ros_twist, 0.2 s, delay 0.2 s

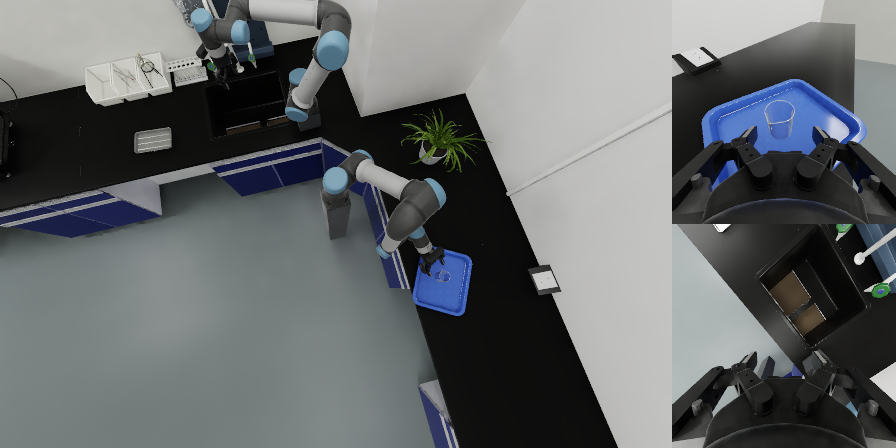R 328 -300 442, 1 -1 -100, -65 -76 0, 85. L -390 838 91, -31 76 -57, 92 38 0, 85. Camera 140 763 1468, -7 -23 -97, -95 30 0

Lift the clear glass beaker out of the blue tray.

right_twist: {linear: {x: 0.000, y: 0.000, z: 0.000}, angular: {x: 0.00, y: 0.00, z: 0.00}}
right_gripper: {position: 0.085}
left_twist: {linear: {x: -0.040, y: 0.079, z: -0.078}, angular: {x: 0.00, y: 0.00, z: 0.00}}
left_gripper: {position: 0.085}
